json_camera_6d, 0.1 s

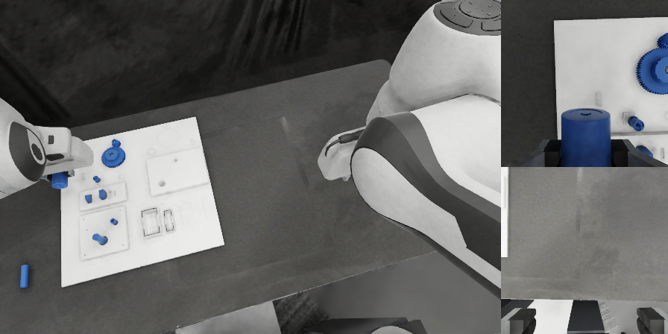R 201 -2 525, 3 46 89, 96 -27 11, 77. L -459 18 773, 1 43 90, 97 -21 9, 32. Camera 790, -1 -43 -90
{"right": {"position": [0.201, -0.002, 0.525], "rotation": [-0.292, -0.846, 0.447, 0.956, -0.271, 0.112], "gripper": 0.077}, "left": {"position": [-0.459, 0.018, 0.773], "rotation": [-0.227, -0.877, 0.424, 0.974, -0.209, 0.089], "gripper": 0.032}}

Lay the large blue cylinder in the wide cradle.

{"right": {"position": [0.201, -0.002, 0.525], "rotation": [-0.292, -0.846, 0.447, 0.956, -0.271, 0.112], "gripper": 0.078}, "left": {"position": [-0.423, 0.032, 0.761], "rotation": [-0.246, -0.874, 0.420, 0.969, -0.224, 0.103], "gripper": 0.028}}
